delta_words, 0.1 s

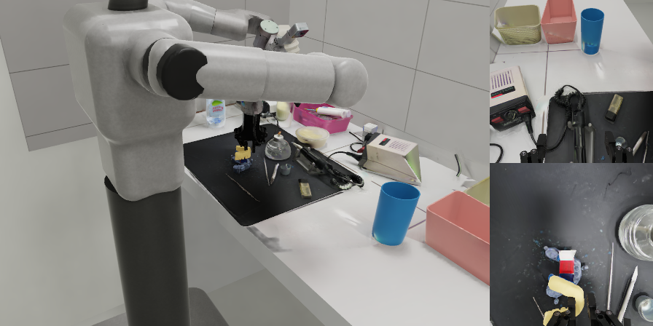R 15 564 1131, -3 97 26, 99 0 11, 13. L 178 447 1205, 45 50 -74, -85 -1 -52, 69. Camera 638, 0 48 88, 100 0 0

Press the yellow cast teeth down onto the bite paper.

R right 2 down 1 away 6 tipright 1 close 13 L right 0 open 1
